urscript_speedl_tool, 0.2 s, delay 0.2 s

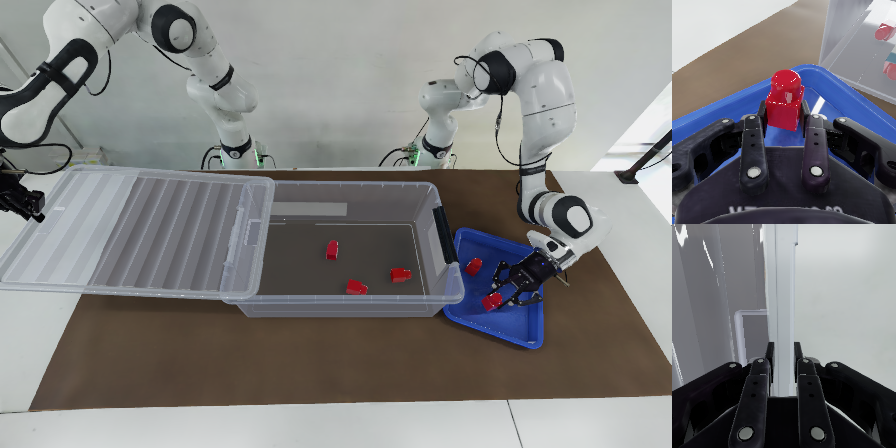R -734 646 491, -3 100 -2, -100 -3 1, 20. L 457 801 354, -76 46 -46, -54 -5 84, 35. Camera 864, 2 80 60, 100 -3 0

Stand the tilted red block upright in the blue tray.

speedl(in_tool([0.000, 0.000, 0.000, 0.00, 0.00, 0.00]), a=5) # right
rq_move(255) # right
speedl(in_tool([-0.030, -0.005, 0.015, 0.01, 0.00, 0.04]), a=5) # left
rq_move(254) # left
